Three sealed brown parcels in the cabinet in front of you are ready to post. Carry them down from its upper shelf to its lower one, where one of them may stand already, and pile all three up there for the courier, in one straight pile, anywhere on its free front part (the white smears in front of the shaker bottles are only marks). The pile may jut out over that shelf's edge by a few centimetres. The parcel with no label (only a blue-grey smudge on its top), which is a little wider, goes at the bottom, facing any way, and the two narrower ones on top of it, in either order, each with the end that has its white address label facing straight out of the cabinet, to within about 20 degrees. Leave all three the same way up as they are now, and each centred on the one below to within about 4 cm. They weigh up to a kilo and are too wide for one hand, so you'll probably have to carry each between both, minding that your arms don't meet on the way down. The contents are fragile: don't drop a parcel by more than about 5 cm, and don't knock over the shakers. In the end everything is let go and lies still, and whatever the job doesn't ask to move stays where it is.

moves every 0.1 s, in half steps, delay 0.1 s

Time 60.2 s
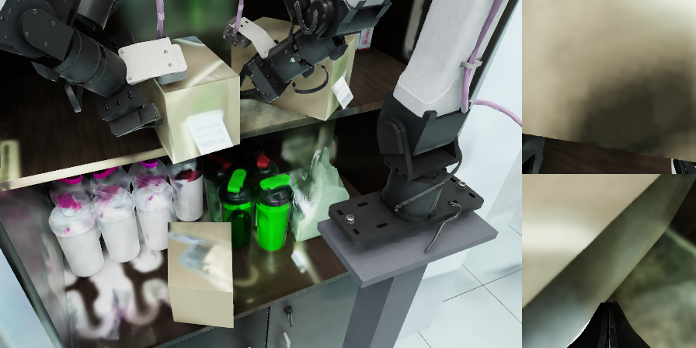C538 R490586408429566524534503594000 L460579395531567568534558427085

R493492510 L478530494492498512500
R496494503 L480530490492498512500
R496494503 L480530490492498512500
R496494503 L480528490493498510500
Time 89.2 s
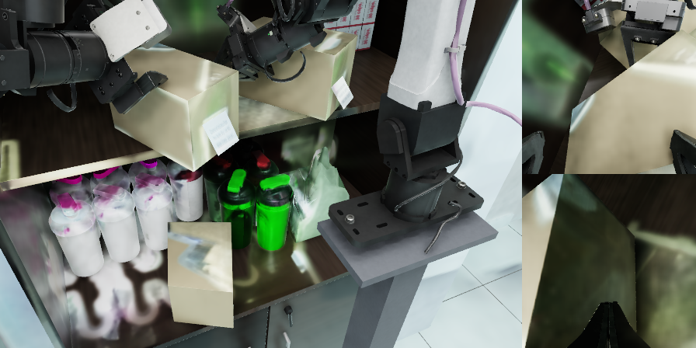C538 R479582414416554510544556570000 L461559391544528585554568450085

L495512497494500504500
L495512497494500504500
R499502497502498501500 L486504482494500504500
R501504498504498502500 L475496470496500505500
R501506498505496503500 L464502456494496504500
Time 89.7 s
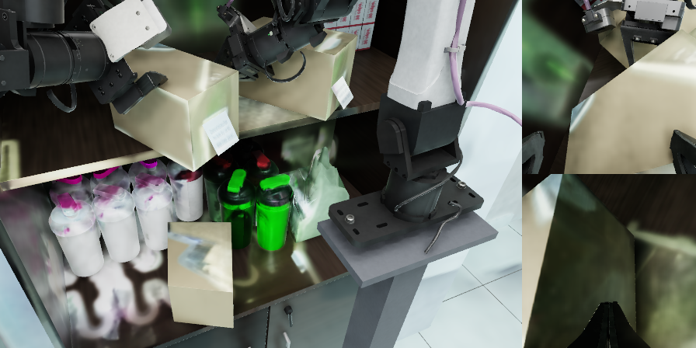C538 R479582414416554510544556570000 L461560389544529585554567449085

R502510496505496503500 L457508450494494504500
R504512493505494503500 L467524466486486506500
R503508490505494504500 L476538481479478507500
R497494496509494509500 L481548493473470509500
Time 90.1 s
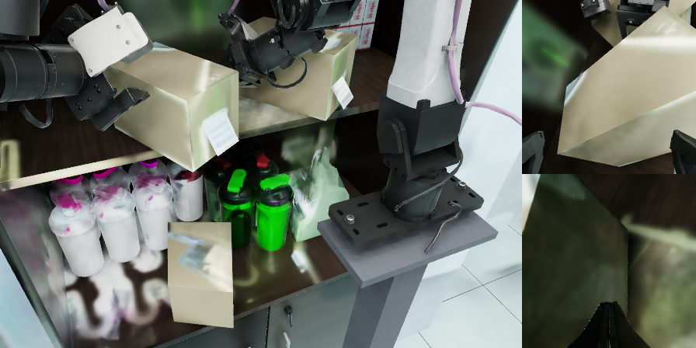C538 R480586414417556509544555571000 L455564383539536585554566448085

R494486499510494512500 L483556494469464509500
R493484501512494512500 L484556501472466507500
R493482501512494512500 L482558505477468507500
R492480503511492514500 L488554507484476506500
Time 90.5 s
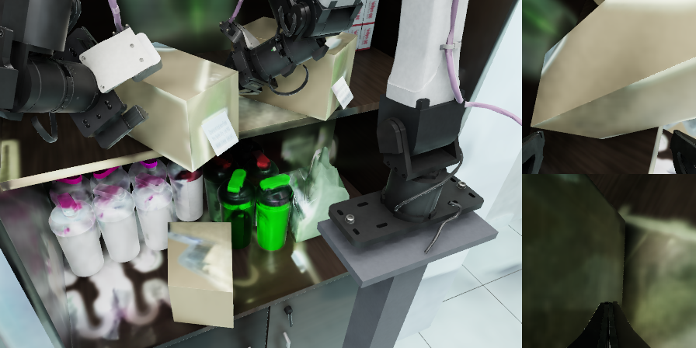C538 R481588413417556509543552573000 L454573382525549584558562447085

R492478503511492514500 L497544512490484502500
R492478503508494515500 L504530515498490499500
R491474500508494515500 L506510516502494496500
R489474499506494514500 L509498518507496495500
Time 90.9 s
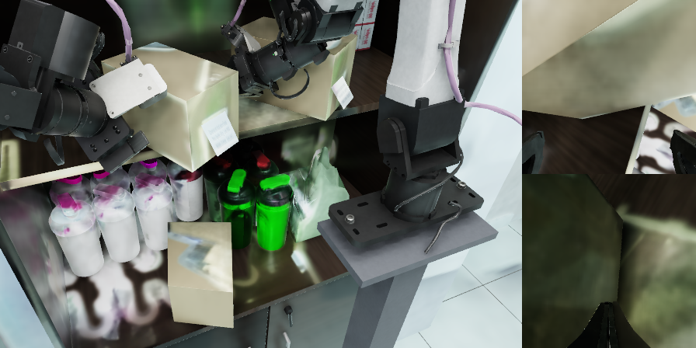C538 R481589414417555509542551575000 L453583381519556581558560445085

R489472499506494514500 L511492519508496493500
R491474500506494514500 L511498519507496495500
R492474498505494513500 L510500516504498495500
R492476498505494513500 L512500517504498495500
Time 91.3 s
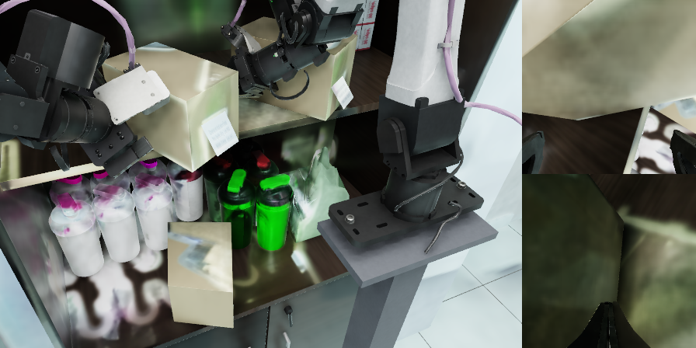C538 R481589414416554510541550576000 L453585382519555582559560446085

R492476498505494513500 L512498517505498494500
R490476497505494513500 L512494517505498494500
R492474498505496512500 L511490514505498494500
R490472497504496511500 L511484514507498495500
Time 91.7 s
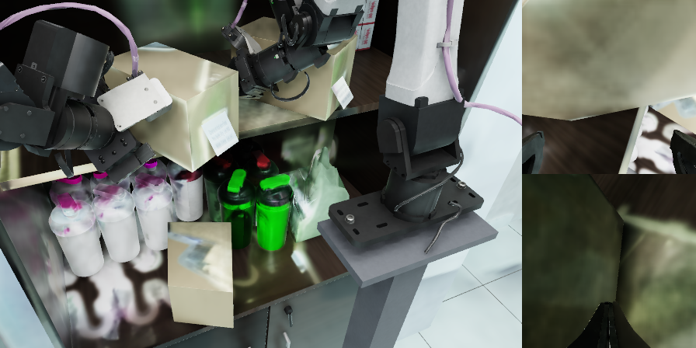C538 R481590414416554509541550576000 L454587383519555582559560446085

R490472497503496512500 L509484513504498495500
R491472500503496512500 L507486512504498495500
R491474500504496511500 L508486511
R493478501503498508500 L505490507
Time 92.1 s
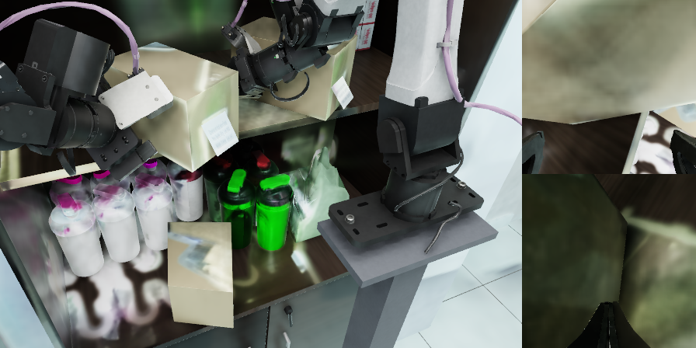C538 R480589413415551508538550578000 L454586384519553583560560448085

R497482501 L503494504
R499486502
R499492502
hold
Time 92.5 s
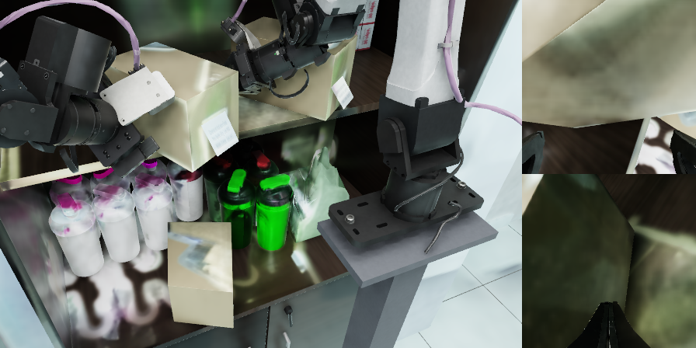C538 R480586414413549508536551578000 L455585384519552583561560448085

hold
hold
R497500496 L507496508503502499500
R494500495500504500500 L513492515
R486500482500500500500 L522490524505502498500
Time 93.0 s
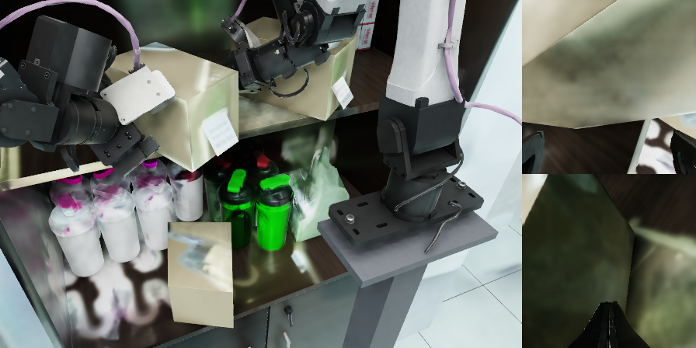C538 R480586413413549508536552578000 L456584386519551584562560449085

R483500472497498501500 L529488527506504496500
R478498463495490502500 L533478523508506493500
R476498453491484505500 L540462522513510486500
R481500444480486504500 L550458520512522488500
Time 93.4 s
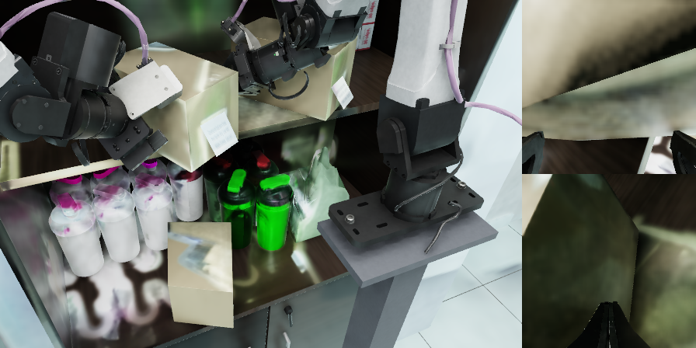C538 R479586412413548509537552577000 L457584388519551584562560450085

R487502436470492503500 L562458519509532491500
R501500434462502501500 L570458521504544495500
R512500435456510499500 L574460522501554498500
R522498437453518497500 L579464521499562502500
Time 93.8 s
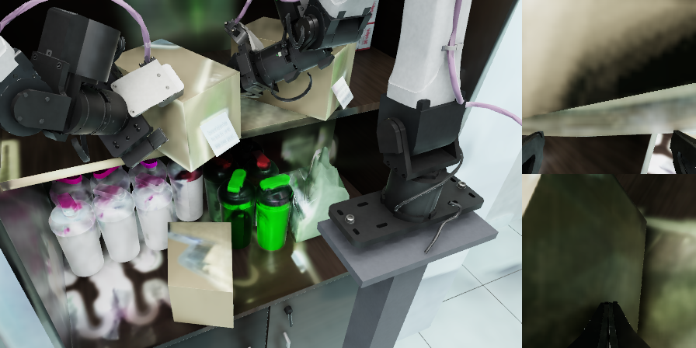C538 R482586409414550511542558570000 L458584389522552582559560446085

R500500500500500500500 L500500500500500500500
R500500500500500500500 L500500500500500500500
R488500497503492504500 L493502492504492497500
R492498494 L495502496
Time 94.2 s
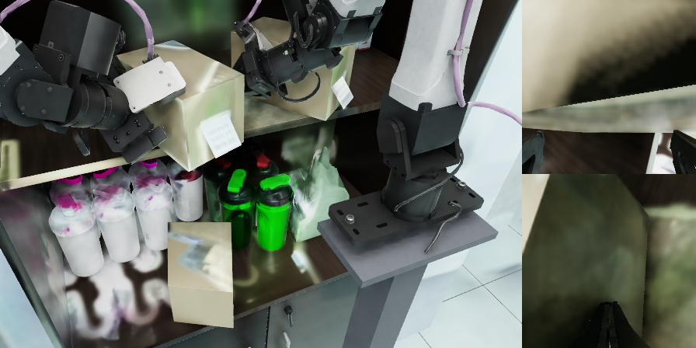C538 R484586409415551514547560565000 L459584390524553581556561444085

R492498494 L495504496
R490498493 L495504496
R493498501 L496508494495502502500
R495498506500496504500 L496516494489504508500
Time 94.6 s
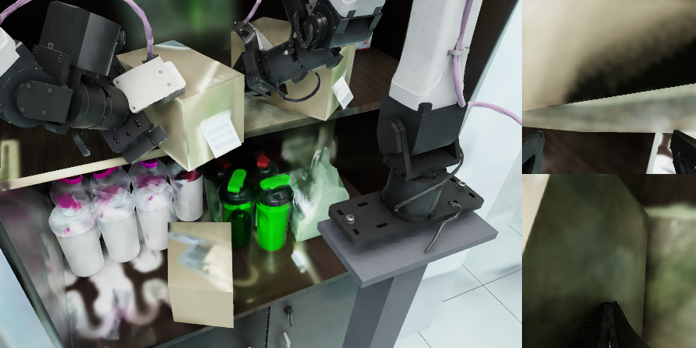C538 R484586409415551514547560565000 L458584390524553581557561444085

R486498484495486506500 L515496505496508500500
R477496460490478511500 L536474518504514493500
R476498448481480511500 L557460516509524491500
R476500435472480511500 L576444517512536488500
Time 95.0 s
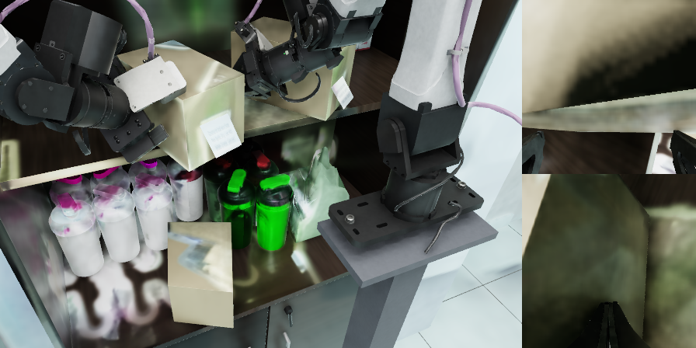C538 R484586409415550513546561565000 L459584390524554580556560443085

R491498431463490511500 L585444517511548492500
R506498427457500510500 L591446518509558495500
R518496422453506510500 L599448515507568499500
R520492423452508512500 L603452512506574501500
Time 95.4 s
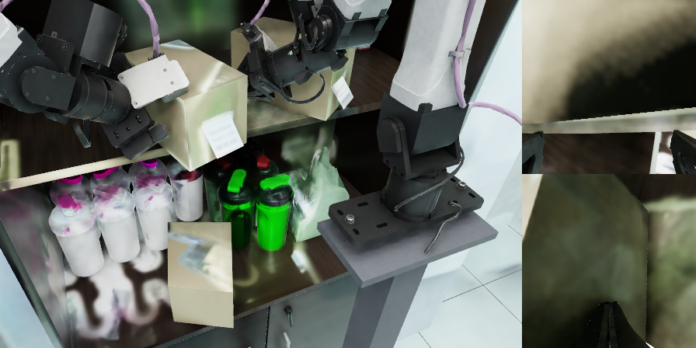C538 R488586407416551517551566555000 L461584392530558576546560435085

R514490427458506513500 L602454514507570499500
R508486433464504514500 L599454515510564498500
R499488446474500512500 L579464512508548497500
R492490458482494509500 L558474508506532496500
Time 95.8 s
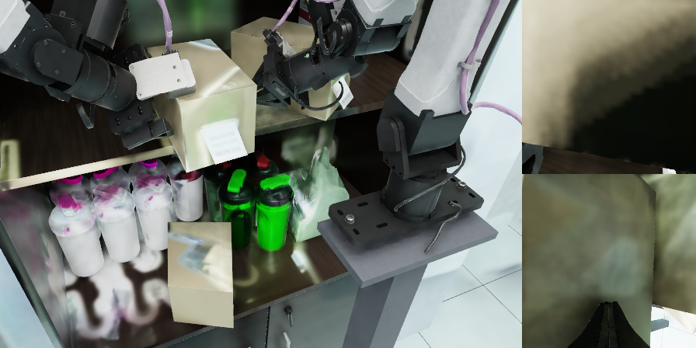C538 R495586403418553523557572539000 L465583395538563568529561426085

R485494471488488507500 L538486505502520496500
R484496479490486506500 L523496502499512497500
R485498481491486505500 L515502501498508499500
R485500486492488503500 L509508500497506501500
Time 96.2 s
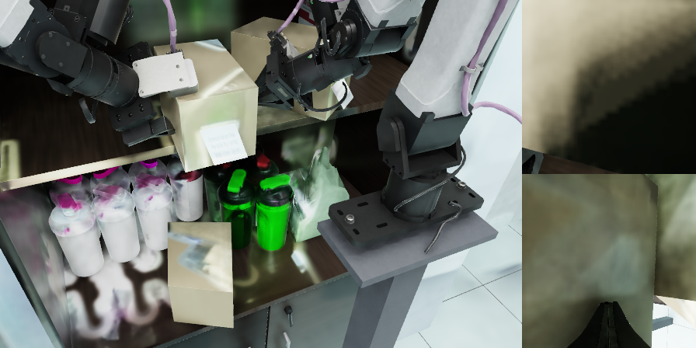C538 R495586403419553523558573536000 L465583395538564567528561426085

R486500487492488503500 L504510500496506503500
R489500490494488504500 L498512499496504503500
R495500493494488504500 L493512496496504503500
R497500496495490502500 L487514494495504502500
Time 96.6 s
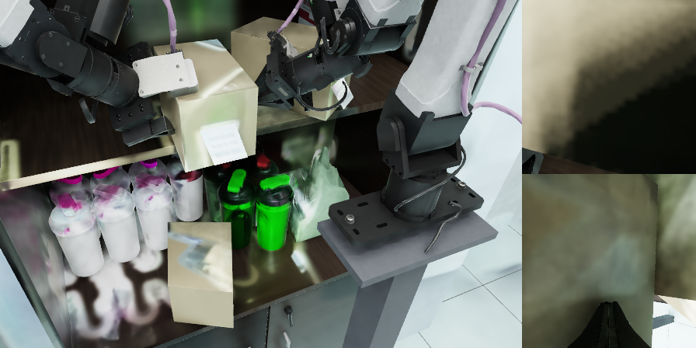C538 R495586403418553521557574536000 L465583395538564567528561426085

R502498501496492503500 L485516490495504502500
R505498504497494501500 L480516490495504502500
R503500504497494501500 L480518486494504504500
R503502504 L484520483493506505500
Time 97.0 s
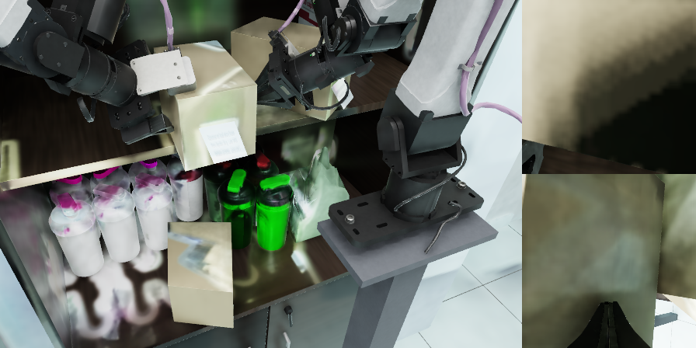C538 R495585402416552519555575536000 L464583396539563568529561427085

R503504504 L486520482492506507500
R502504505 L486520482490504506500
R501504507 L486520482490504506500
R501504507 L486522482490504506500
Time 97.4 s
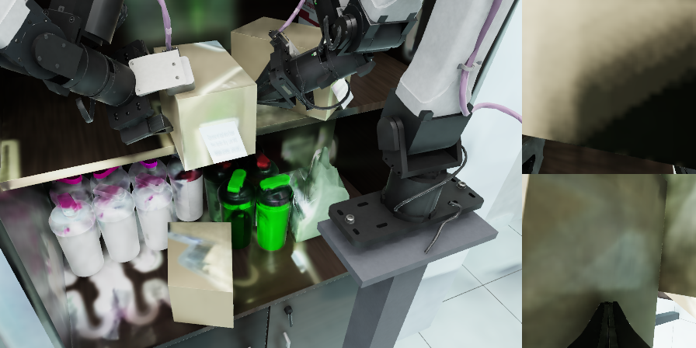C538 R495585402416552517554576537000 L464583396539562568529561427085

R502504505 L486520482492504507500
R503504504 L488518483492504507500
R502504501 L489516486492502507500
L491512491495500506500
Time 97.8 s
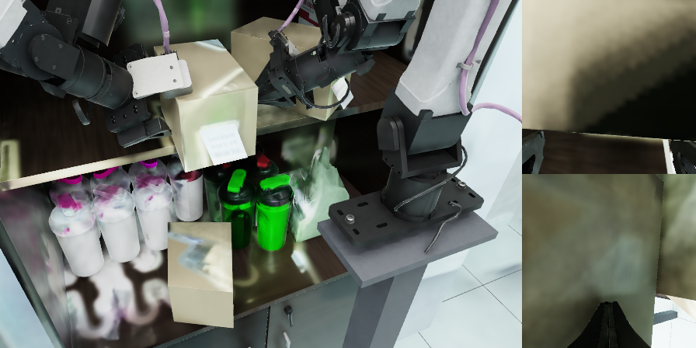C538 R495586403416552517555575537000 L464584394541564565526559424085

L491508496
L491506500
L493504501
L494502504
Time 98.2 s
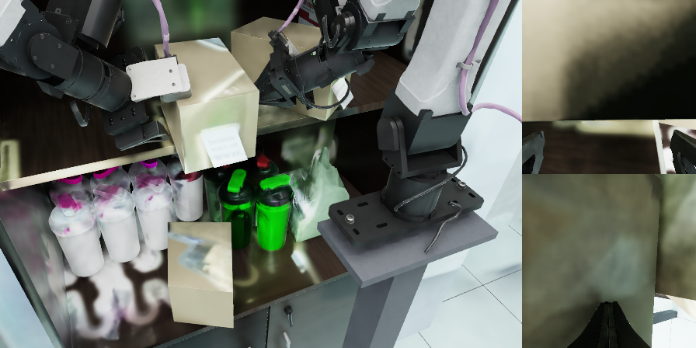C538 R496586403417553517555575537000 L463585393540566564525559423085

L494502504
L494502504
L494502504
L494502504
L495502502
L494502504
L495502502
L495502502
L496502503
L496502503
L497502501
L497502501
L497502501
L497502501
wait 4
L498494504
L498484504499496502500
L499484511496492503500
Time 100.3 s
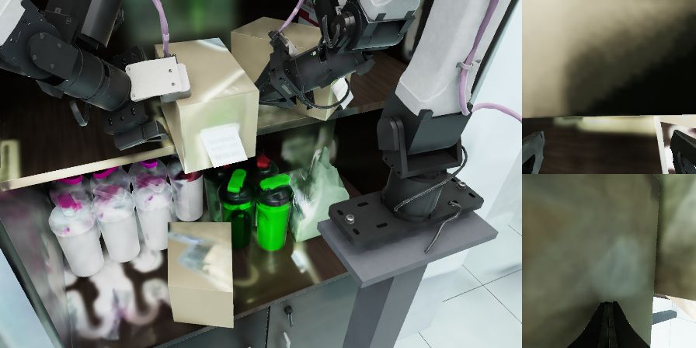C538 R496586403417553517555575537000 L463584394539566564526559424085

L501486516494490504500
L507488517493490501500
L512490512495494497500
L518496504495500496500
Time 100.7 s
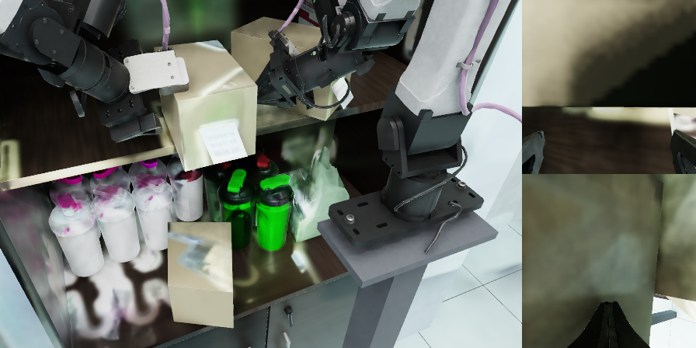C538 R496586403417553517555575537000 L460583396531569566527560425085

L525498499497504492500
L527498500497504492500
L527498500497504492500
L527496500497506492500
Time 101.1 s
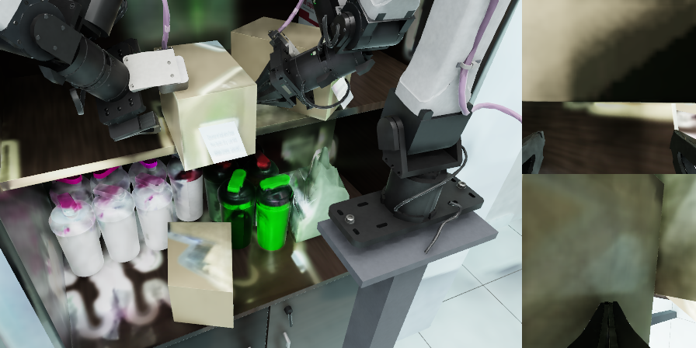C538 R496586403417553517555575537000 L459583396530570565528559424085

L524496501499506493500
L521496499501506494500
L519496498501506494500
L516494499503504495500
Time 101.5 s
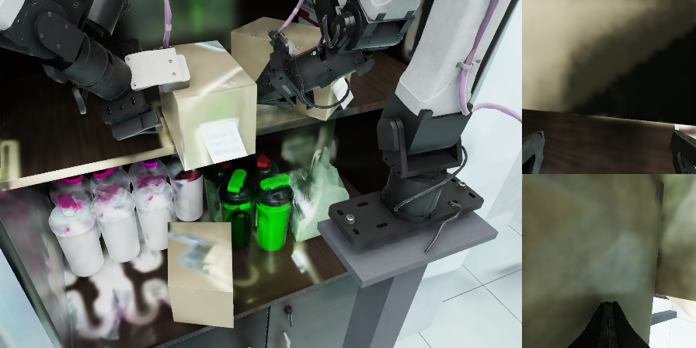C538 R496586403417553517555575537000 L460583397530570565529558424085

L514494498502504496500
L512494499
L508492502
L505492503
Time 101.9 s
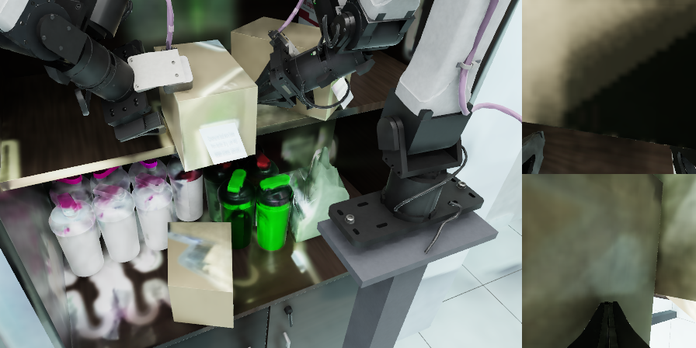C538 R496586403417553517555575537000 L461584396532570564529557423085

L503492504
L503492504
L503492504
L501492503
L501494503
L501494503
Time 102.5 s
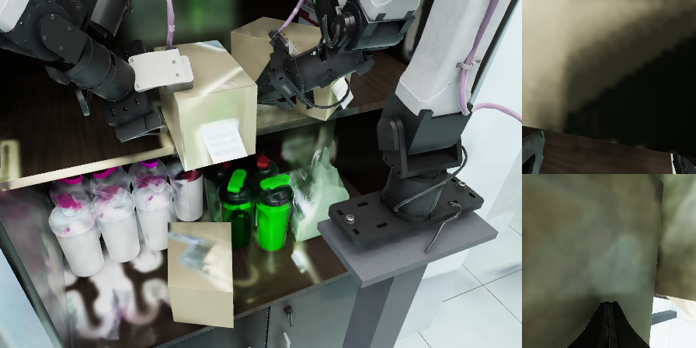C538 R496586403417553517555575537000 L462584396532570564529557423085

L501494503
L499496502
L499496502
L499496502
L499496502
L499496502
L499496502
L499496502
L499496502
R519494494 L499496502
R537488487502498501500 L499496502
R541486475514488509500 L501494503501500498500
R535486464524478514500 L502494501
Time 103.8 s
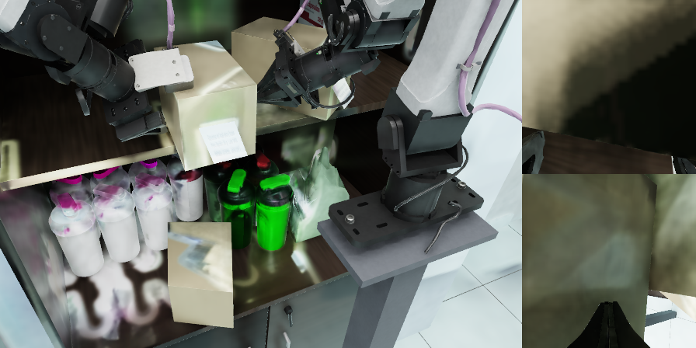C538 R500584403416551519555575537000 L462584396533569564529557423085

R527488458532472520500 L502494501502502496500
R522482455539468526500 L502494501
R526472466545474531500 L502494501
R527464476550478533500 L500496500
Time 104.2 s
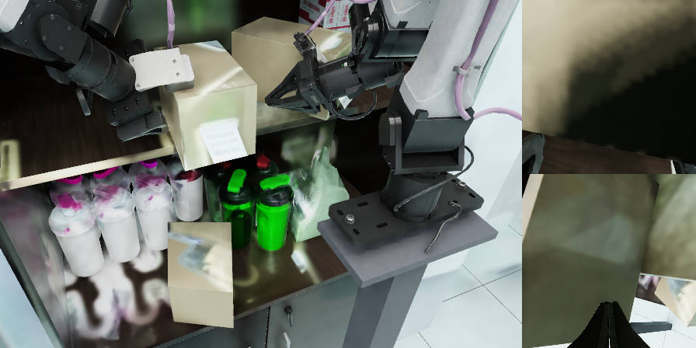C538 R506584399411541519545573552000 L462583396534569564529557423085

R540466491550490535500 L500496500
R552466503547498536500 L500496500
R561484512532510535500 L498496499503500499500
R564500515517516533500
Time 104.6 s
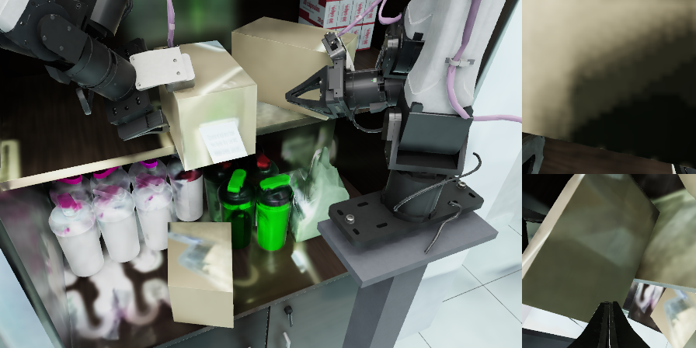C538 R517583401407522531537571561000 L463583396535568564529558423085

R539498508513510524500
R530508506502510519500 L499498497
R528518507491512518500 L499496497501502498500
R529542505472516520500
